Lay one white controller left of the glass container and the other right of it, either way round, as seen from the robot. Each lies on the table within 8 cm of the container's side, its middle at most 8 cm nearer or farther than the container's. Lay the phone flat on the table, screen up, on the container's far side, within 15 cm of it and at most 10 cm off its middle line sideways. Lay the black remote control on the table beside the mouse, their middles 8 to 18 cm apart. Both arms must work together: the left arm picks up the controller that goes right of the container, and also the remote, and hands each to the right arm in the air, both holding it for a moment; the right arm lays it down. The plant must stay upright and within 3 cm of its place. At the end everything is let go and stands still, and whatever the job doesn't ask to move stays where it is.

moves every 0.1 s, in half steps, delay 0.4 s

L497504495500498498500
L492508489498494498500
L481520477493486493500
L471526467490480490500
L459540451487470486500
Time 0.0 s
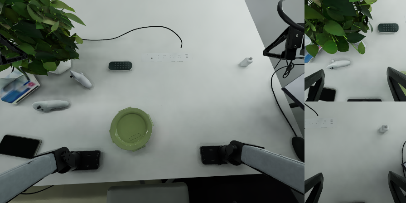C571 R586564305500589546600500501098 L407563298499588547600498506098

L457550439482466481500
L456556433481462477500
L458556433479462476500
L462558434479462476500
L464556434479464476500
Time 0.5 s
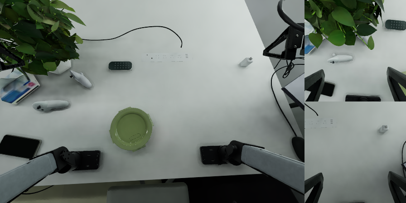C571 R586564305500589546600500501098 L401569294497591541598495518098

L464556434479464476500
L464558436478464474500
L465562438478464474500
L465562438478464474500
L463560438479464476500
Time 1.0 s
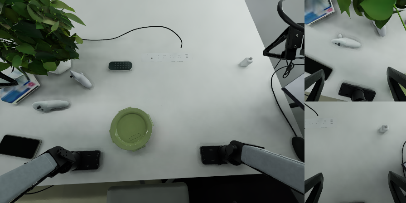C571 R586564305500589546600500501098 L389580281498596528588488545098

L459558441479464476500
L457560439479464476500
L454562436477462476500
L454562434475460477500
L453562432475458477500
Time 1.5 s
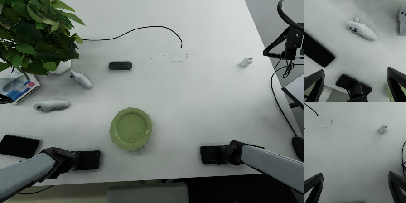C571 R586564305500589546600500501098 L378594268507599514569485571098

L453564432475458477500
L453564430473456477500
L456558433475458479500
L457550437476460480500
L459536449479466486500
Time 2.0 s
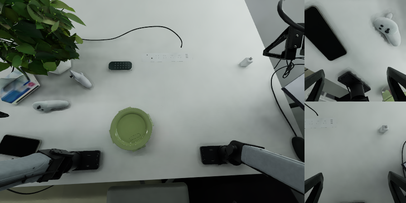C571 R586564305500589546600500501098 L367605258518598505548487587098

L467526458481472488500
L481514469485480489500
L491506475490484490500
L500500482492490491500
L505496487494492493500
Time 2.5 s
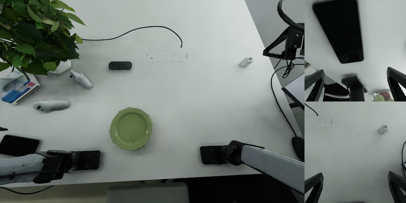C571 R586564305500589546600500501098 L357619246530595497524495597098

L508494490494496493500
L509492492496496493500
L509492492496496493500
L509492492496496493500
L511494492496496493500
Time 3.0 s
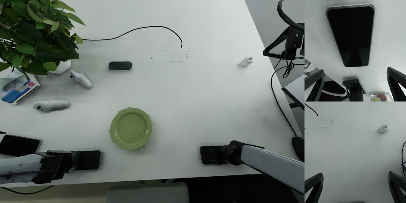C571 R586564305500589546600500501098 L354621244531595496517499598098

L513494493496498491500
L513496495498498492500
L508498498
L504498499
hold
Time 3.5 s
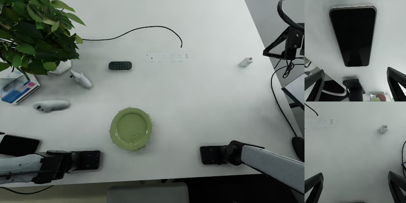C571 R586564305500589546600500501098 L354621243532595495516500599098

hold
hold
hold
L504530501
L509554502
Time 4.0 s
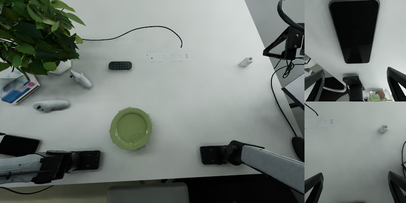C571 R586564305500589546600500501098 L356620243535594494515500599098

L511572502
L505558503
L497550505501502506500
L495544505502502508500
L501546506
L501542506
L501538506
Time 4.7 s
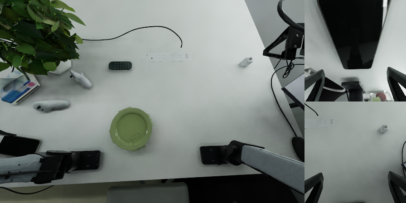C571 R586564305500589546600500501098 L358628242537593494515500599098

L499532506
L501530506
L503530505
L505530505
L505526505
